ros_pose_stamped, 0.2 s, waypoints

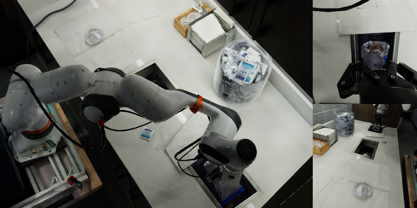R 525 -525 23, -3 15 -99, 100 5 -3, 75. Camera 68 -825 1484, 24 41 -88, 86 -50 0
pose: {position: {x: 0.5247, y: -0.5252, z: 0.0232}, orientation: {x: -0.688, y: -0.721, z: -0.044, w: 0.064}}
gripper: {position: 0.0749}

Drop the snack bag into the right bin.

pose: {position: {x: 0.5329, y: -0.5302, z: -0.0098}, orientation: {x: -0.685, y: -0.725, z: -0.048, w: 0.052}}
gripper: {position: 0.0357}
